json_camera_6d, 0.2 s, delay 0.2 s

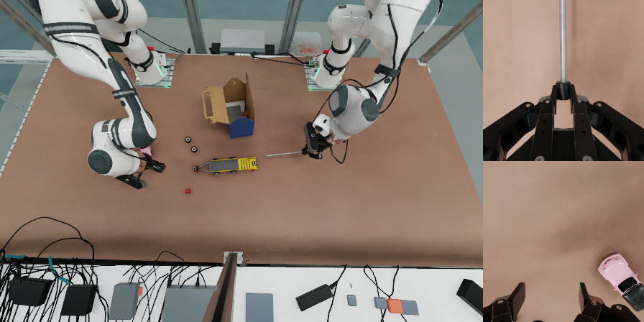R -401 5 880, -1 3 100, -89 -45 1, 66. L 307 -46 893, -26 31 91, -10 -95 30, 20. Camera 932, 1 -32 -95
{"right": {"position": [-0.401, 0.005, 0.880], "rotation": [-0.449, 0.893, -0.025, -0.894, -0.449, 0.005], "gripper": 0.066}, "left": {"position": [0.307, -0.046, 0.893], "rotation": [-0.960, 0.019, -0.278, -0.105, -0.949, 0.297], "gripper": 0.020}}

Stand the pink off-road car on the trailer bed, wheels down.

{"right": {"position": [-0.457, -0.059, 0.878], "rotation": [-0.092, 0.993, 0.075, -0.992, -0.084, -0.096], "gripper": 0.073}, "left": {"position": [0.303, -0.043, 0.890], "rotation": [-0.958, 0.009, -0.288, -0.100, -0.947, 0.306], "gripper": 0.000}}
